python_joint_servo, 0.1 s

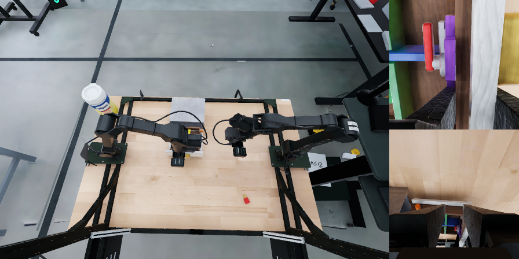R joints -8 75 53 -39 -4 -11, 36 -145 143, -2 49 -87, -100 -5 -1, 24. L joints 0 112 87 -65 -1 1, -4 95 87, 0 0 -100, -100 3 0, 20. Camera -243 14 920, 40 1 -92, 2 -100 0
right.servo_j([-0.144, 1.313, 0.931, -0.676, -0.078, -0.191])
right.gripper.move(0.024)
left.servo_j([0.006, 1.957, 1.521, -1.130, -0.014, 0.014])
left.gripper.move(0.020)

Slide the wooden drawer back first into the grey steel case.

left.servo_j([0.031, 1.958, 1.513, -1.121, -0.013, 0.041])
left.gripper.move(0.000)
